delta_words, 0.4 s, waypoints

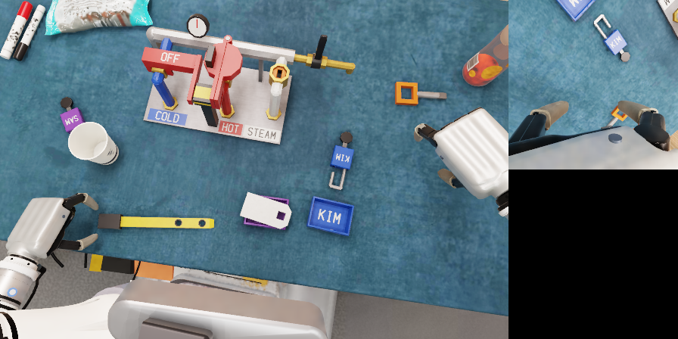R 280 565 153, -12 98 17, -55 -21 81, 57, tips -3 60 127, -3 137 134, -9 86 77, -27 85 72, -46 91 69. L -320 719 61, 55 83 8, -3 -8 100, 46, tips -2 63 135, -1 130 143, 10 86 85, 28 87 81, 46 93 78. Camera 755, -1 97 22, 100 1 0

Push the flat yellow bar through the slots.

R right 0 tipaway 0 open 6t500501500i500500500 L right 20 down 20 away 3 tipaway 0 open 7t500501500i500499500
